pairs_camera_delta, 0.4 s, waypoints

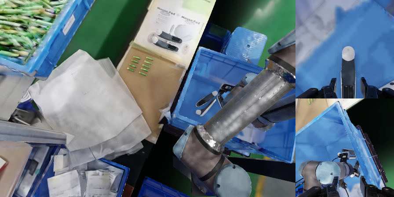R 553 -200 735, -34 50 80, 64 -49 59, 42. L 494 34 1083, 7 37 93, -94 34 -6, 48. Camera 903, -1 -27 -96

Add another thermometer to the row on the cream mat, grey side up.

R: position x=+0 y=+0 z=+0 grip=-1 | L: position x=+2 y=+25 z=+58 rotation rx=-1.2 ry=-1.3 rz=+0.1 grip=+9
